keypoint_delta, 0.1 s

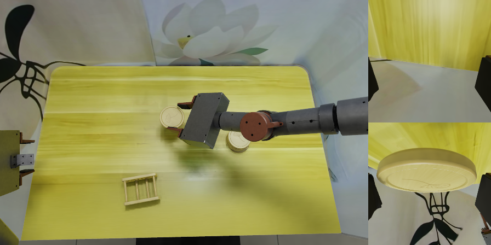R 0 643 228, -71 65 27, -36 0 -93, 72. L -407 626 106, -1 96 29, 2 29 -96, 72. Camera 771, 3 95 31, 100 -3 0

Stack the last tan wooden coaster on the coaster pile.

R524514489509502498507503522 L500500500500500500500499500
